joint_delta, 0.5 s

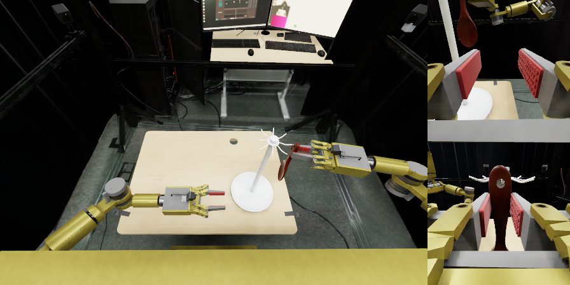R joints -98 52 -100 91 -49 70 -104, 408 -271 387, 21 98 -1, 98 -21 0, 22. L joints -86 -83 125 -88 -99 56 101, 304 -28 235, 0 -100 0, -100 0 0, 44. Torso joints 241. Base. Camera 62 1 880, 61 0 -79, -1 -100 0

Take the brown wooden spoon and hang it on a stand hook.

R506504494502498489506478 L500500500500500500500501 B500500500
